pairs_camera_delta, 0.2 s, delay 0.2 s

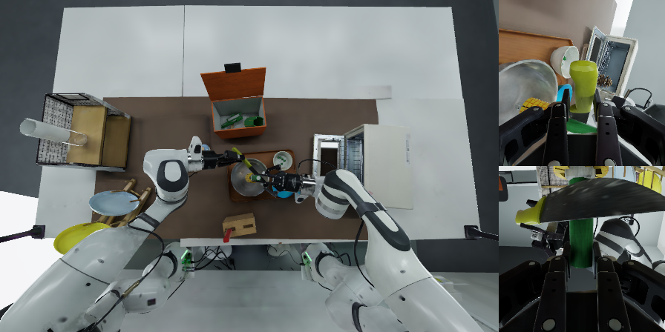R 34 49 641, -99 -14 6, -14 98 -11, 24. L -38 -31 675, 88 -6 46, 43 -29 -85, 30. Camera 874, 0 -9 -100

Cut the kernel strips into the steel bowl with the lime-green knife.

R: position x=+2 y=-2 z=+1 rotation rx=+0.0 ry=+0.1 rz=+0.3 grip=-24 | L: position x=-6 y=+6 z=-2 rotation rx=-0.4 ry=+0.4 rz=-0.6 grip=-29
